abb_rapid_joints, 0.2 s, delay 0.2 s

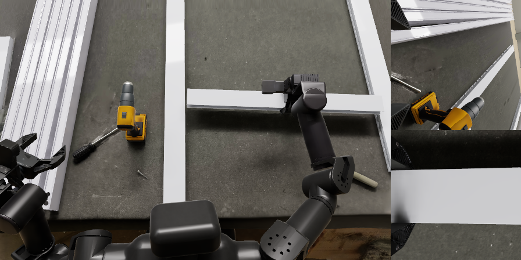R joints -61 -45 48 -65 28 13 85, 588 -402 74, 15 -1 -99, 99 -5 15, 76. L joints 4 35 47 -143 -18 80 -91, 379 442 265, 77 -29 -57, -39 -92 -5, 103. Camera 70 -35 1255, 32 0 -95, -1 -100 0
T_ROB_R: MoveAbsJ [-60.8,-44.9,47.7,-65.0,27.9,12.8,85.1], vmax, fine, tool0;
T_ROB_R: g_MoveTo 75.8;
T_ROB_L: MoveAbsJ [3.8,35.1,46.9,-142.5,-17.9,79.9,-91.0], vmax, fine, tool0;
T_ROB_L: g_MoveTo 103.0;

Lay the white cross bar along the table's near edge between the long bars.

T_ROB_R: MoveAbsJ [-52.4,-53.3,44.8,-82.1,25.7,20.3,85.7], vmax, fine, tool0;
T_ROB_R: g_MoveTo 34.4;
